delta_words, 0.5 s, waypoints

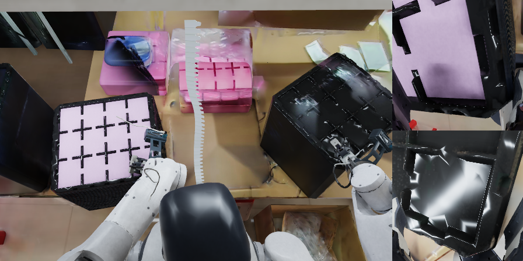R 470 882 322, 15 73 67, 68 42 -61, 109. L -175 928 294, -34 86 38, 92 39 -6, 109. Camera 1216, -1 91 42, 100 1 0

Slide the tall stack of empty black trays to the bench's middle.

R close 2 L right 2 away 1 tipaway 0 close 2
